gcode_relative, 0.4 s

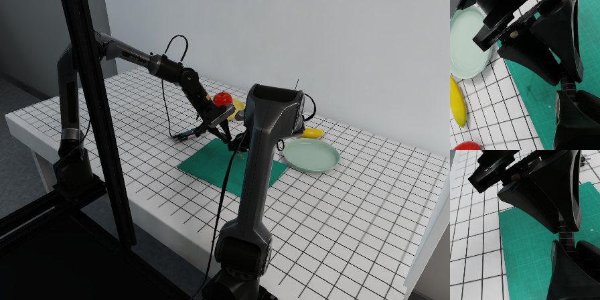R 337 -16 95, -7 80 -59, 95 -12 -28, 19. L 342 18 106, 27 -45 -85, -82 35 -45, 13. Camera -351 -530 668, 64 51 -56, 63 -78 1

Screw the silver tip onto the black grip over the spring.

T1 G91 G1 X-0.1 Y-15.7 Z14.0 A-3.9 B1.5 C-7.7 S18.2
T2 G91 G1 X3.7 Y32.3 Z-0.1 A-2.9 B5.0 C6.2 S0.0
